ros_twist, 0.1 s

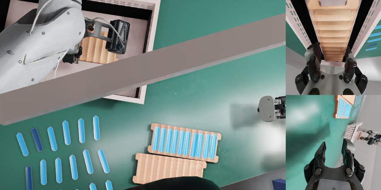R 272 -334 76, 13 80 -59, 10 58 81, 52. L 517 65 142, 10 -3 -99, -92 38 -10, 73. Camera 205 -17 1186, 15 -4 -99, -23 -97 0

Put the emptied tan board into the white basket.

right_twist: {linear: {x: 0.000, y: 0.000, z: 0.000}, angular: {x: 0.00, y: 0.00, z: 0.00}}
right_gripper: {position: 0.052}
left_twist: {linear: {x: 0.000, y: -0.004, z: -0.138}, angular: {x: 0.00, y: 0.00, z: 0.00}}
left_gripper: {position: 0.058}
